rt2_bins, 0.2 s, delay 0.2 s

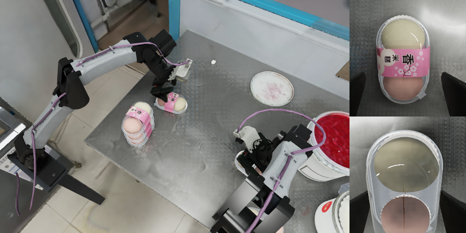R 420 -356 55, 11 39 -91, 98 -18 4, 77. L 494 51 95, 11 -59 -80, -98 -21 2, 87. Camera 63 -255 823, 41 27 -87, 55 -83 0

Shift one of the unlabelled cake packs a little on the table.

0 128 128 130 128 127 128 45 128 128 128 128 128 128 1
